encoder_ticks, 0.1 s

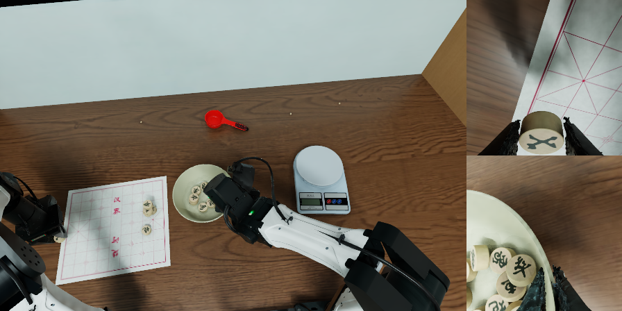R joints 46 92 50 -12 24 50, 322 -28 100, 66 9 -74, -14 -96 -24, 8. L joints 37 115 81 -63 -1 17, 264 457 51, -13 -5 -99, 35 -94 0, 25. Camera 23 -15 813, 50 -3 -87, -10 -99 -2
2572,3095,2616,1906,2320,2616,8,2467,3357,2966,1331,2031,2238,25

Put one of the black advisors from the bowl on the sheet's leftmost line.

2572,3095,2616,1906,2320,2616,0,2476,3357,2952,1333,2030,2249,22
